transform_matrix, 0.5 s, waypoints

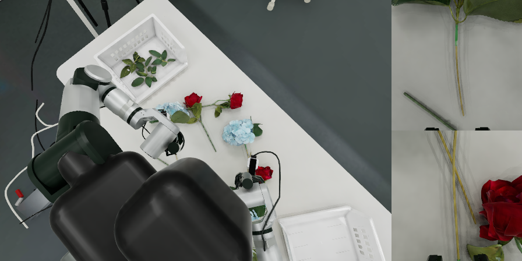R 295 -165 89, 29 1 -96, 57 -81 16, 22. L 159 183 162, 5 8 -100, 82 -57 0, 24. Camera 153 20 1056, 13 13 -98, 72 -69 0
right matrix: 0.770 0.571 0.285 0.295 0.592 -0.806 0.015 -0.165 0.238 0.158 -0.958 0.089; gripper: 0.022
left matrix: 0.567 0.822 0.054 0.159 0.818 -0.570 0.080 0.183 0.096 -0.001 -0.995 0.162; gripper: 0.024

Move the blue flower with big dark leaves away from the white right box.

right matrix: 0.767 0.573 0.289 0.312 0.593 -0.805 0.019 -0.163 0.244 0.157 -0.957 0.020; gripper: 0.021
left matrix: 0.567 0.822 0.053 0.159 0.818 -0.570 0.079 0.183 0.096 -0.001 -0.995 0.162
